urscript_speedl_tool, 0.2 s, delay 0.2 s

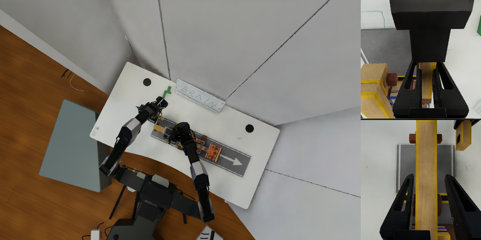R -74 1266 61, -64 71 29, 41 0 91, 42. L -152 1331 167, 2 100 -1, 45 0 89, 16. Camera 1430, 0 99 11, 100 0 0

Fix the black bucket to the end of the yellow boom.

speedl(in_tool([0.000, 0.000, 0.000, 0.00, 0.00, 0.00]), a=5) # right
rq_move(145) # right
speedl(in_tool([0.007, -0.014, 0.012, -0.01, 0.01, -0.06]), a=5) # left
rq_move(255) # left
